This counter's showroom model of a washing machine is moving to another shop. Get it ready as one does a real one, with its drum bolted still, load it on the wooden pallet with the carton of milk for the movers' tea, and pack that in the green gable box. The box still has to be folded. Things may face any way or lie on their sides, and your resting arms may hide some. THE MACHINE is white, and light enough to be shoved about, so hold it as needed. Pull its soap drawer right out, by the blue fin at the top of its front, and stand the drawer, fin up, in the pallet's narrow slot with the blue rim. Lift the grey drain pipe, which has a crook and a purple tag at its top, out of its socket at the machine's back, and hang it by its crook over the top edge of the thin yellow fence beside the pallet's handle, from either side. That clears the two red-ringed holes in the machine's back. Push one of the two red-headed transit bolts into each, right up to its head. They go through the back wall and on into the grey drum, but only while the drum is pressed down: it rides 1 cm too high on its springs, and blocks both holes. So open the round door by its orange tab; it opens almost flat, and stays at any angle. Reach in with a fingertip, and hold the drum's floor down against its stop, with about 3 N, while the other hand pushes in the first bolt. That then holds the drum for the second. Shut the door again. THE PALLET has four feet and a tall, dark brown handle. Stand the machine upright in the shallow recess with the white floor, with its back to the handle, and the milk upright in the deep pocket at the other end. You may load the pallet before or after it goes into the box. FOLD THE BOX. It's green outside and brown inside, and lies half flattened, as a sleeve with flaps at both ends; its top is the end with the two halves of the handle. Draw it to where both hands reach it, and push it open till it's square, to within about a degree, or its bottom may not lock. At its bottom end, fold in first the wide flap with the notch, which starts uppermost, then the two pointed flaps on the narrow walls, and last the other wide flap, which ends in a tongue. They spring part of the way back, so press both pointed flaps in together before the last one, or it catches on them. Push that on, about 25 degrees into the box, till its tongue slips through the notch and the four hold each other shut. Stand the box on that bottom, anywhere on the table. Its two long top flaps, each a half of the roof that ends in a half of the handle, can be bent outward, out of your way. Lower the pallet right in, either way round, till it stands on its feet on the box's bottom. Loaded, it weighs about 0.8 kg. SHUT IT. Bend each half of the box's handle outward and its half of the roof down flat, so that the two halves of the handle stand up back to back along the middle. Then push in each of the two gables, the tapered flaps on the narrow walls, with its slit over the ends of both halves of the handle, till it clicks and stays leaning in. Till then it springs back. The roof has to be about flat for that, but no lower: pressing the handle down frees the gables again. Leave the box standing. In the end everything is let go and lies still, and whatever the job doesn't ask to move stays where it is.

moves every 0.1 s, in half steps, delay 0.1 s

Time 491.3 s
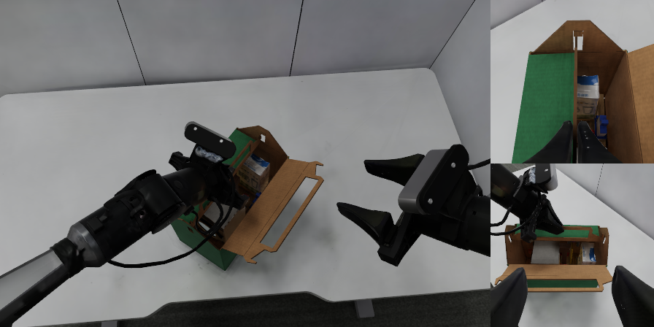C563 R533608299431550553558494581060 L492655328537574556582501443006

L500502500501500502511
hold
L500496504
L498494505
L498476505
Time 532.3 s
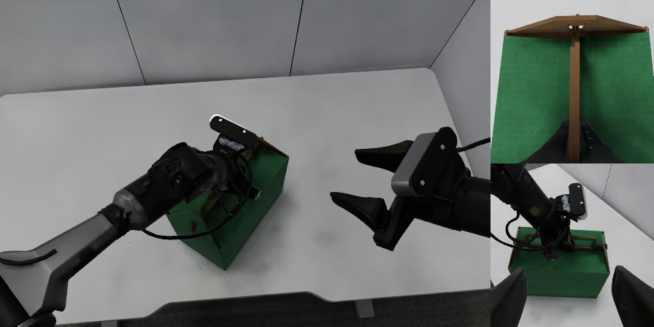C563 R531608303428550549554495584060 L496667332528587541582501442005

R499496503
R499496503
R499496503
hold
hold
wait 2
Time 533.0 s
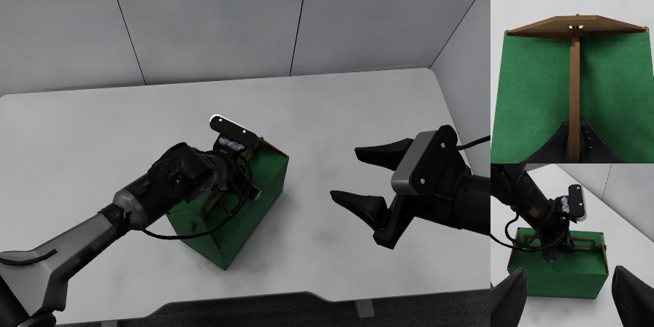C563 R531607303428550549553494584060 L496667332528587541582501442005

hold
L500496500
L500492500
L500488500
L500486500
L500488500
L500490500
L500490500
L500490500
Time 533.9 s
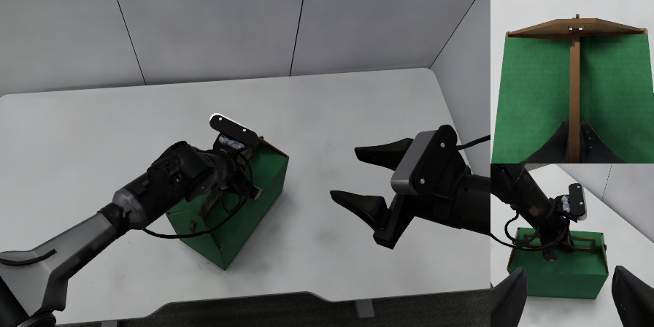C563 R531607303428550549553494584060 L496666332527587541582501442005

L500492500
L501492502
L501492502
L501492502
L501492502
L501492502
L501492502
L501492502
L501492502
L500494500
L500496500
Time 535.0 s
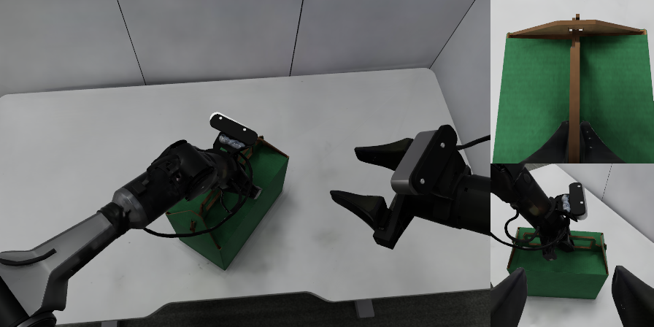C563 R531607303428550549553494584060 L496666332527587541582502442005

L500496500
L500496500
L500496500
L500496500
L500496500
L500496500
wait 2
L502496499502498499522
L500496500502498499522
L500498500502498499515
L504498503
L504498503
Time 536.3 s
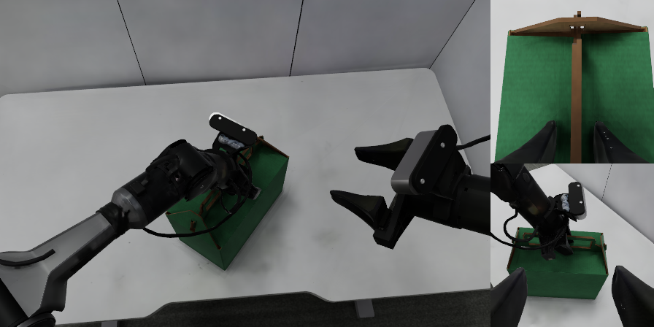C563 R531607303428550549553494584060 L495665331526587541582502442026

L504498503
L505498502
L505488502
L505476502
L505462502
L504452500
L504440500
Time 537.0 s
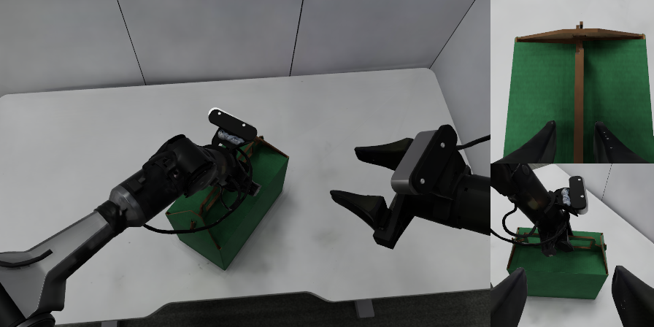C563 R531607303428550549553494584060 L495660332526587541582503443026

L504432498
L496432484507500492500
L486436469512500489500
L476440454520500483500
L471448443526500480500
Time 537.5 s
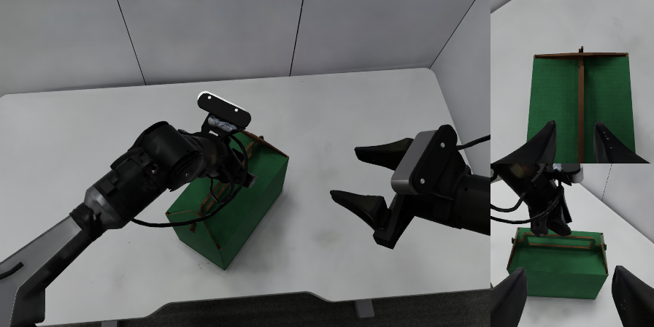C563 R531607303428550549553494584060 L492646328530584546582503443026

L482470464520498483500
L497486486512498489500
L507500501505500493500
L510506502
L510506502
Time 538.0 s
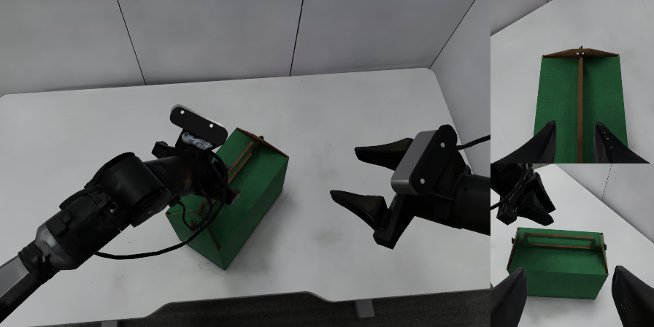C563 R531607303428550549553494584060 L488641323534578553582503443026

L509504500
L509504500
L509504500
L509504500
L509504500
L507504501
L506502499
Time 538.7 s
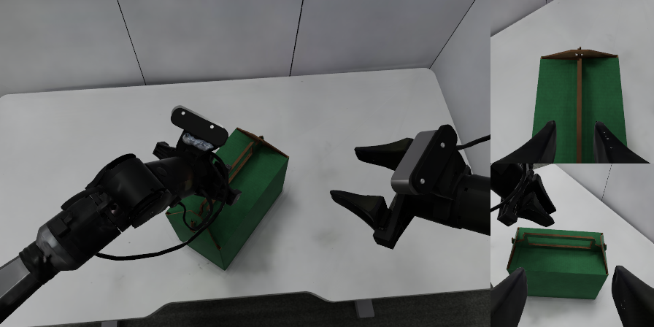C563 R531607303428550549553494584060 L489641324535577553582502443026

hold
hold
hold
hold
hold
hold
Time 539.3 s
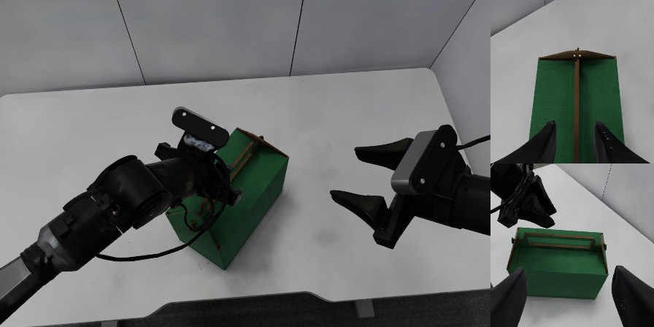C563 R531607303428550549553494584060 L490641323535577553582502443026

hold
hold
hold
hold
hold
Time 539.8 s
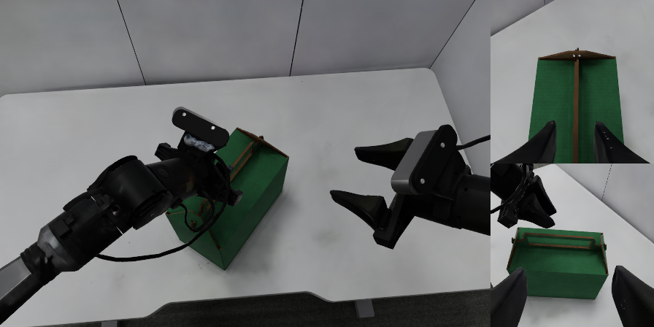C563 R531607303428550549553494584060 L490641323536577553582502443026

hold
hold
hold
hold
hold
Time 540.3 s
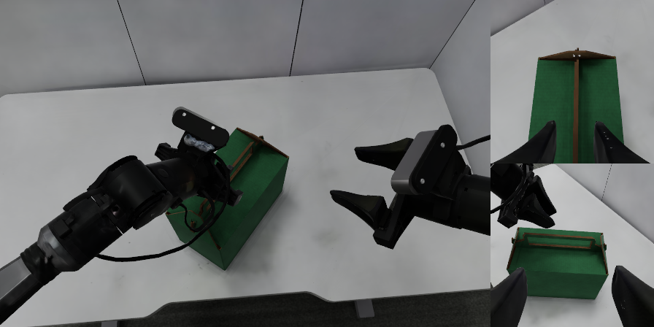C563 R531607303428550549553494584060 L490642323536577553582502443026

done
